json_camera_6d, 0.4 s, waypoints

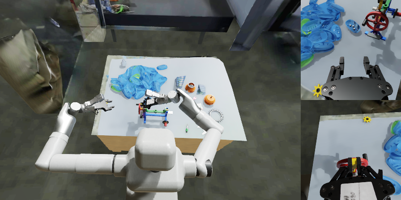R -60 32 1170, -87 19 46, 6 -88 48, 8. L -286 31 1155, 73 -12 67, 44 83 -34, 40. Camera 1243, 1 -51 -86
{"right": {"position": [-0.060, 0.032, 1.170], "rotation": [-0.495, -0.443, -0.748, 0.058, -0.875, 0.480], "gripper": 0.008}, "left": {"position": [-0.286, 0.031, 1.155], "rotation": [0.521, -0.544, -0.658, 0.443, 0.831, -0.337], "gripper": 0.040}}

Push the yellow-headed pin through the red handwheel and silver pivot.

{"right": {"position": [-0.061, 0.038, 1.180], "rotation": [-0.496, -0.445, -0.745, 0.057, -0.873, 0.484], "gripper": 0.000}, "left": {"position": [-0.286, 0.031, 1.155], "rotation": [0.520, -0.543, -0.659, 0.442, 0.831, -0.337], "gripper": 0.040}}
